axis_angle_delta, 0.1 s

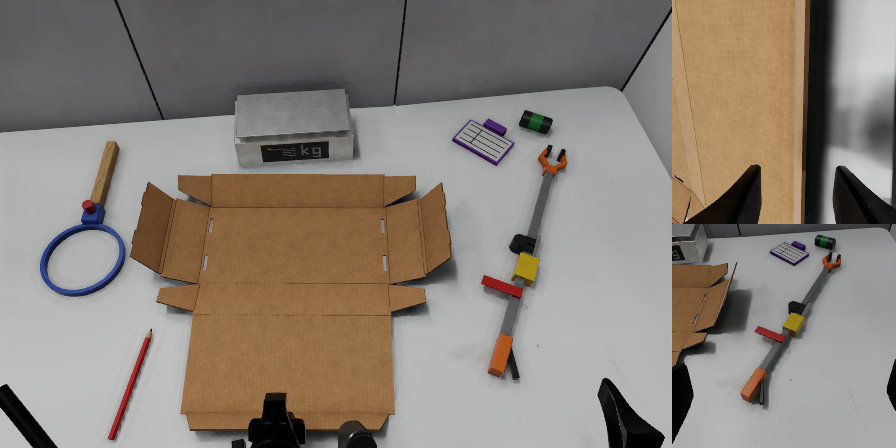R 109 -292 235, 89 -1 -45, -2 -100 -2, 100. L 144 34 56, 59 -6 -81, -80 9 -59, 36. Camera 12 -8 677, 54 -6 -84, -10 -99 0

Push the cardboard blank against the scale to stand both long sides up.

left position: 1.4 0.1 -2.1; rotation: -0.09 0.63 0.77 0.5; gripper: 3.6
